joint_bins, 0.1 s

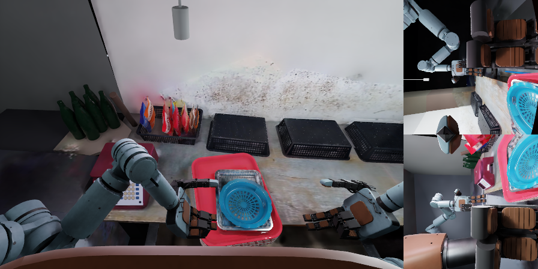R joints 129 -88 96 97 23 -137 -78, 329 -354 368, 18 96 22, 44 -28 85, 144, tips -79 -43 124, -125 -203 93, -100 -217 87, -14 -81 61, 5 -92 52. L joints -122 -100 -54 84 -27 -104 44, 325 -43 367, 11 -97 23, -39 -26 -89, 147, tips -81 47 121, -118 210 87, -93 223 82, -12 83 62, 8 92 53. Torso joints 408. Base. Camera 59 -1 918, 71 1 -70, 1 -100 0

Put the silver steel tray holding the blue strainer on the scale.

128 128 128 128 128 128 128 253 128 128 128 128 128 128 128 128 128 128 128 128 128 128 128 128 128 128 128 128 128 128 254 128 128 128 128 128 128 128 128 128 128 128 128 128 128 128 128 132 128 128
